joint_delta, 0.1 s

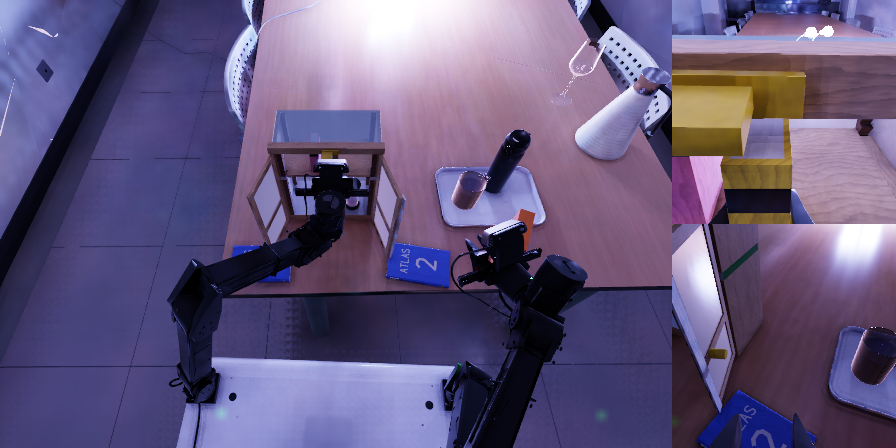R joints -30 42 53 -38 -48 -22, 257 -302 289, 87 35 -34, 37 -93 0, 23. L joints -47 111 83 26 -46 0, 468 -1 261, 100 0 -6, 0 -100 -2, 22. Camera -100 -38 962, 51 3 -86, 3 -100 -2

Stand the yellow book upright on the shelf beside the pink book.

R500500500500500500501 L506515520501508501478
